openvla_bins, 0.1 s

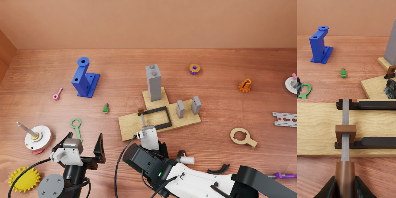R 1 160 719, -12 -26 96, 97 -23 6, 19. L -194 116 614, 7 -80 60, 100 3 -8, 92. Camera 754, -6 -49 -87

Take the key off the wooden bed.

128 130 127 128 128 128 0 128 128 128 128 128 128 255
